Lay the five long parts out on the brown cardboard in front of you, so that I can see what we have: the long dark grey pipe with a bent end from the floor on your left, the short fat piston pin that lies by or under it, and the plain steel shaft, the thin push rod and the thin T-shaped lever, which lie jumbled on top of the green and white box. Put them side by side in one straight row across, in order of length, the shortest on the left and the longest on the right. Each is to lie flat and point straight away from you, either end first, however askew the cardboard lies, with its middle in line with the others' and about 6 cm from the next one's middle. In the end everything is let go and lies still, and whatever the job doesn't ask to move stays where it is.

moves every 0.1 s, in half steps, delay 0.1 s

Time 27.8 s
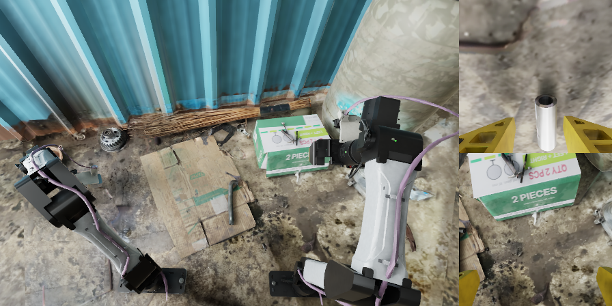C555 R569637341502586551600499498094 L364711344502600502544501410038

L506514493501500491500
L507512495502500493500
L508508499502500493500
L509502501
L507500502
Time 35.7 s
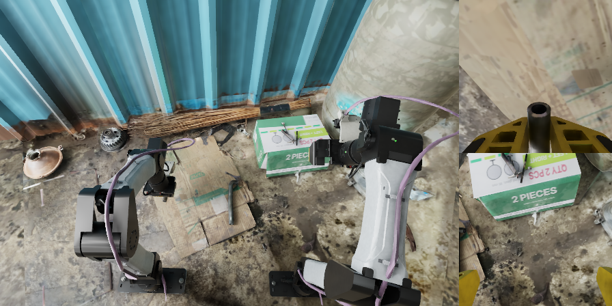C555 R569637341502586551600499498094 L443703343503600505600497495015

L497536508504496505490
L497530508504496505490
L498526505502498506490
L499526503
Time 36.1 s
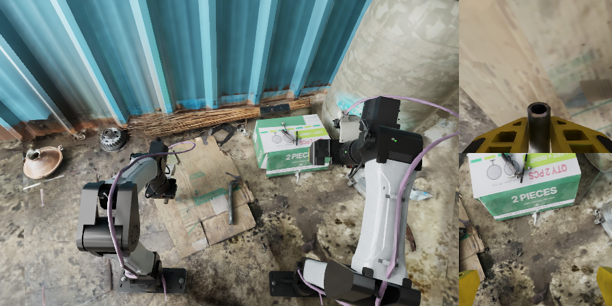C555 R569637341502586551600499498094 L443707343503600505600497497015

L498528501
L497530499
L497524497
L497516499
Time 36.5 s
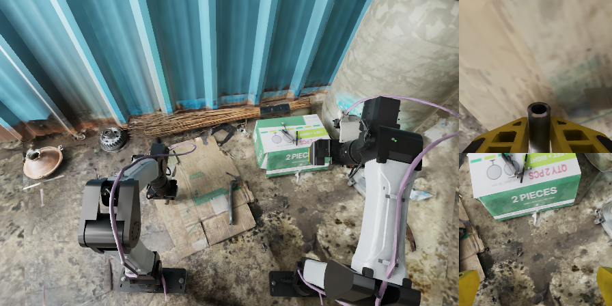C555 R569637341502586551600499498094 L443710344503600505600497497015

L497510499
L497510499
L497510497
L497510497
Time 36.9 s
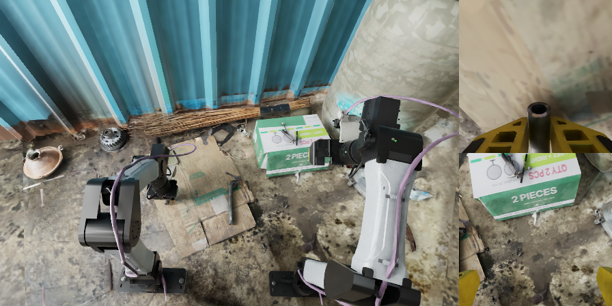C555 R569637341502586551600499498094 L443711344503600506600497497015

L497508497
L497506499
hold
hold
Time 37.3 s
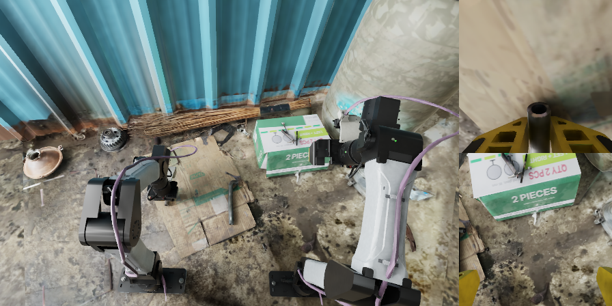C555 R569637341502586551600499498094 L443712343501600505600499498015

hold
hold
hold
hold
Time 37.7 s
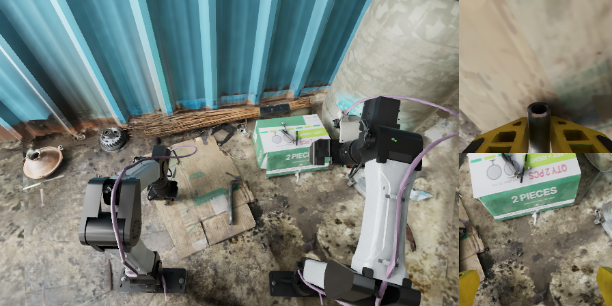C555 R569637341502586551600499498094 L443712344500600506600500498015

R498506522 L501500497500500500522
R496514545498502501500 L501500497500500500522
R494522571494506502491 L501480497500500500519
R496524588494510500491 L500460500
R497520591496512500495 L498444501
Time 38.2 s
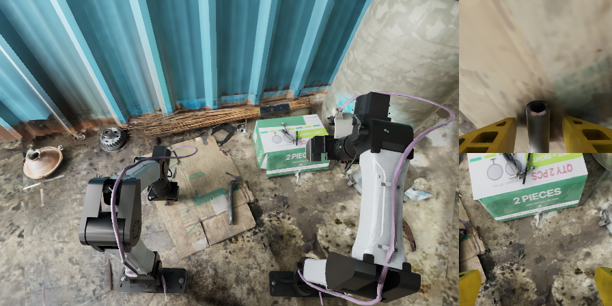C555 R568640347500588547600500499089 L443712343500600504600500498036

R498518589497514499491 L497414508
R500518588498516501491 L493396509506500500500
R500520588496516501494 L490390502
R498526587494516502481 L472398489505500496500
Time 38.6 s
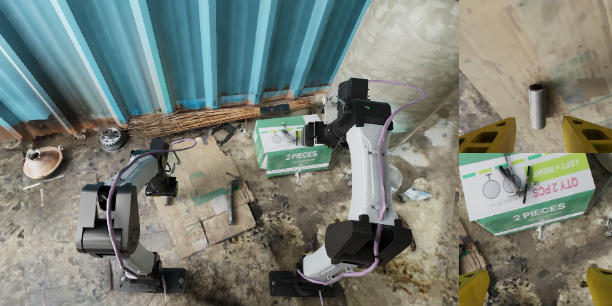C555 R567645361502590543600501494078 L443702344500600506600500498036

R497530585494514500482 L456406476505500496500
R495534581492514501490 L444412473508500493500
R496536577492514501490 L440416474512502491517
R494542573490514502491 L442420478516506487517
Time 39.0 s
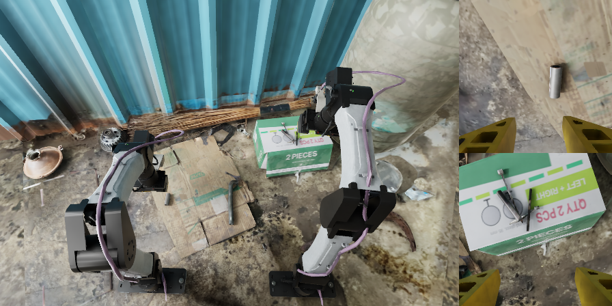C555 R566650376503592540599502489058 L435690342500600509600499501040

R494546567487514501495 L441424480520508486509
R493554565487512501500 L441428480523510487517
R494560561487510501500 L440428483525512486517
R496564555487510501500 L440430485525512488509
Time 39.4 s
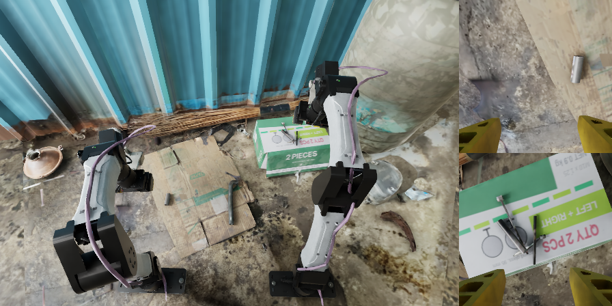C555 R565657389503593537599502484051 L423681339505599516600494504064

R496546534489508500500 L441430487527512487509
R498528512493506498500 L443432486527514487509
R500510494493504498500 L448436488527514487505
R499502492 L465450494522514489500
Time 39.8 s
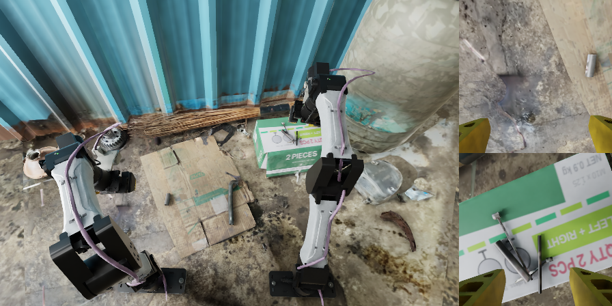C555 R564663395504594533598503482051 L410673335509596526599489505077

R499502492 L475460497518514491517
R500504494 L480466499515514490517
R499504496 L478464498514510492509
L478466500515508494500
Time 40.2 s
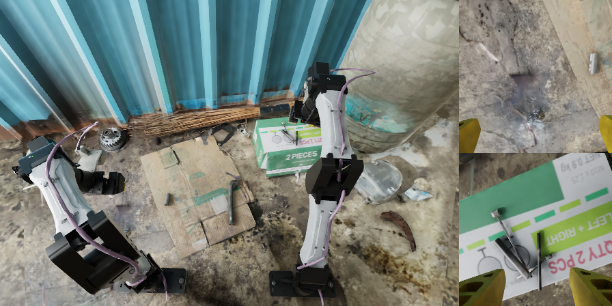C555 R564663394504595532598502481051 L404669333513594531599486502093

L485468500513508495500
R501506502 L489470500513508495500
R501508502 L488472503513506495500
R501506502 L491474504513506495500
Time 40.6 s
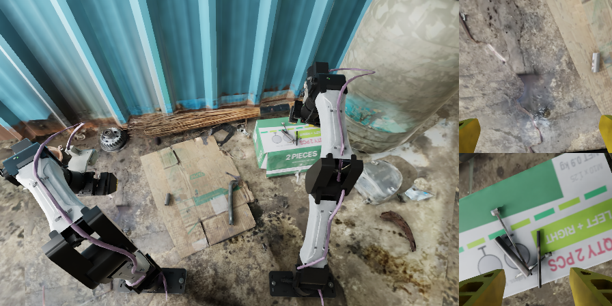C555 R564663394505595532598501480051 L400667332515593533599484501094

L491474504511504496500
L491472504512504497500
L493474505512504497500
L498478505512504497500
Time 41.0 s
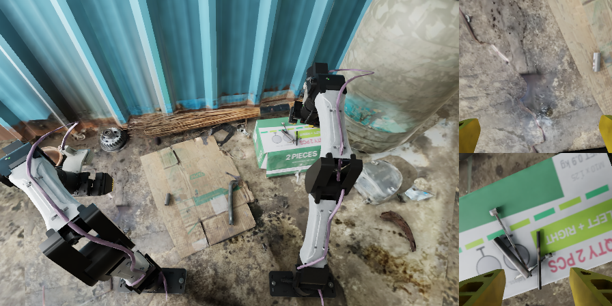C555 R564664394505595531598501480051 L398666332515593534599484500094

L502480506509504496500
L503482507509504496500
L503480507509504496500
L501480508510502498500
